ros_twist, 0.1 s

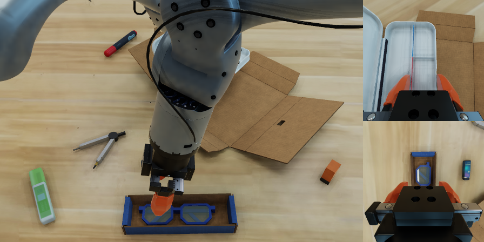R 203 68 85, -1 21 -98, 100 4 0, 55. L 520 -41 79, 48 -34 -81, -58 -82 0, 42. Camera -62 19 521, 69 4 -72, 4 -100 -1

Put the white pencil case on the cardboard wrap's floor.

right_twist: {linear: {x: 0.000, y: 0.000, z: 0.000}, angular: {x: 0.00, y: 0.00, z: 0.00}}
right_gripper: {position: 0.056}
left_twist: {linear: {x: -0.043, y: -0.049, z: -0.022}, angular: {x: 0.02, y: 0.00, z: -0.25}}
left_gripper: {position: 0.000}
